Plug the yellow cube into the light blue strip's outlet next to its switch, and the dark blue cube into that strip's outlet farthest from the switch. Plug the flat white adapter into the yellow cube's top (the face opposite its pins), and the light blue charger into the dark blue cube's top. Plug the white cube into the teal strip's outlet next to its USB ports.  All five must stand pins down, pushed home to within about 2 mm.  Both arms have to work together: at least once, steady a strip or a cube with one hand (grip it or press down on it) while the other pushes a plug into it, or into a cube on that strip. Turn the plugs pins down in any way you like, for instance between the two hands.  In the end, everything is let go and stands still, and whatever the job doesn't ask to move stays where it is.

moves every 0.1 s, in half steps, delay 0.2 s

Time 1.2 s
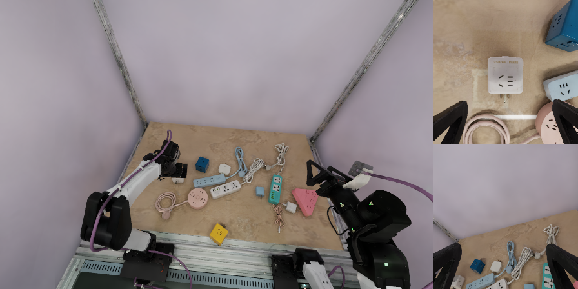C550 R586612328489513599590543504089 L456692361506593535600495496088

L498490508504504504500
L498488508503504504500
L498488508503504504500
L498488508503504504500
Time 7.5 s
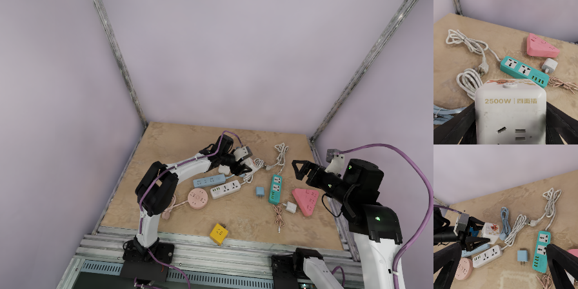C550 R583631339476554581591542499089 L550674363589546505512487402058

R452586507420454531500 L554484455522532473490
R455568513426458537500 L529500474514520480490
R459566520439470537500 L515492483512514486490
R459566524450478533500 L513484484509512487490
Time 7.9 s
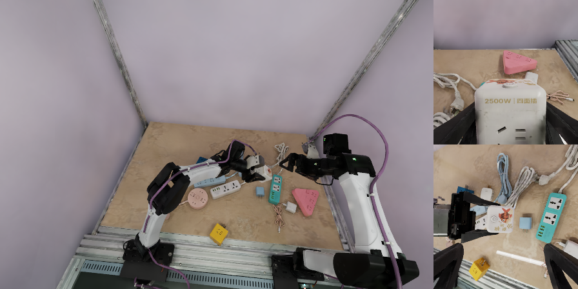C550 R579650347457581541587549495084 L563674354593535490491497400058

R458550504467484526500 L512476486509512487490
R458528490479488519500 L512472486509512487490
R464500482491490513500 L513474484509512487490
R468490479495492511500 L512476486508512488490
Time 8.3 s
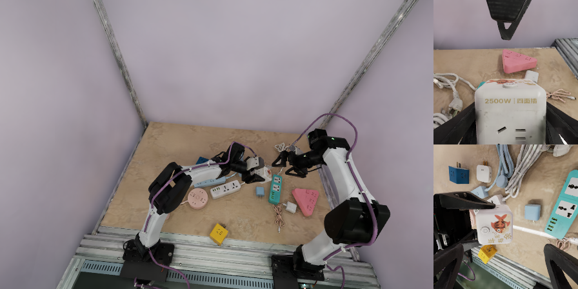C550 R576664353445582515581557488084 L563676354593534490490498401058

R474490480496494509500 L511478487507510490490
R479492480496494509500 L507484490505506494490
R480492481496494509500 L505490494503504495490
R480492481496494509500 L504492497
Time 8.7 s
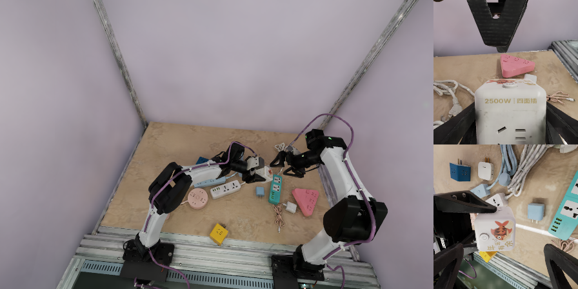C550 R574665353444582514581558489084 L564674353594531487486501401058

R482492482496494509500 L503496499
R486494484497496505500
R492496489
R496496494
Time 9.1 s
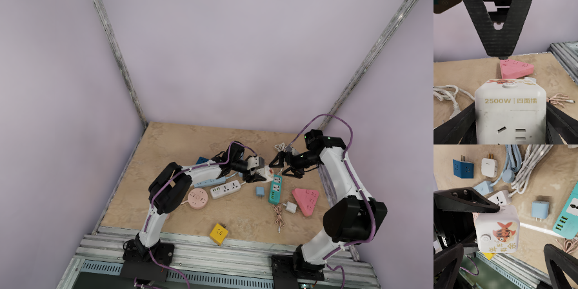C550 R572664351441580512579560490084 L564672353595529486485503401058

R501494498
R502494501
R502494501
R502494501
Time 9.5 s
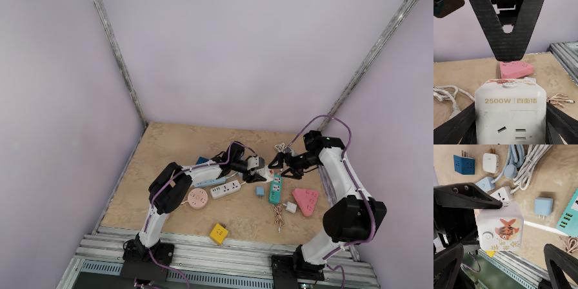C550 R571664350440579510579561489084 L564672352595529486484503401058

R502496501
hold
hold
R503502504
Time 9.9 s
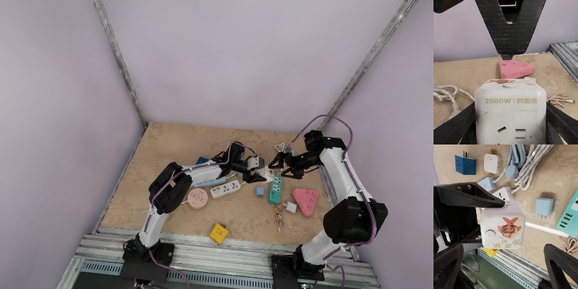C550 R571663350440579511579561490084 L564672352595529486484503401058

R503502504
R503502504
R503502504
R503502504
R503502504
hold
R494512521504506500500
R486524538510510498500
R466546528505508498500
R449560513499504497500
R453552499496500498500
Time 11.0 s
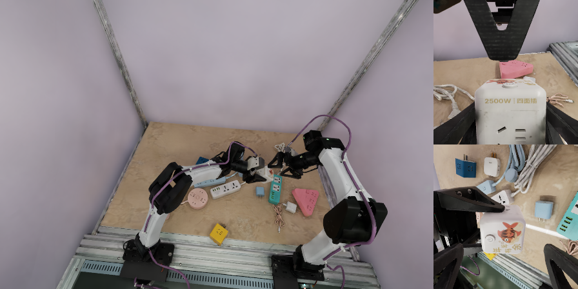C550 R570665352440579513578561490084 L564673352595529486484502401058

R467538495497500496500
R488518501
R499508502
hold
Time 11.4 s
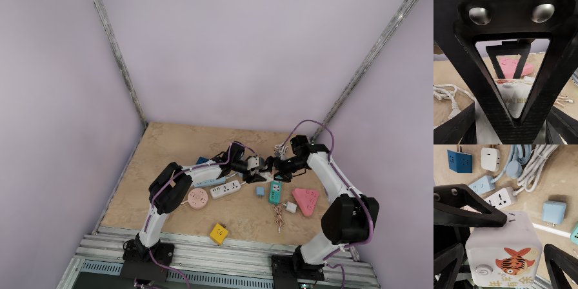C550 R563674351439579509578561490084 L564673352595529486485502401058

hold
hold
hold
hold
